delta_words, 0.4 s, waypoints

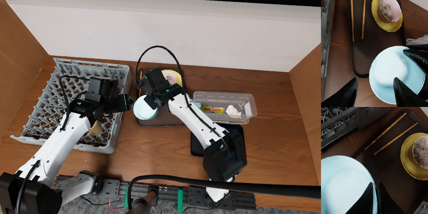R -34 659 391, -30 84 46, 69 -14 71, 7. L -135 631 347, 44 75 50, 88 -46 -8, 45. Camera 849, 1 89 46, 100 -1 0

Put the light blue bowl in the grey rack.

R up 1 near 2 ccw 1 close 7 L right 2 down 9 near 4 tipnear 1 close 1
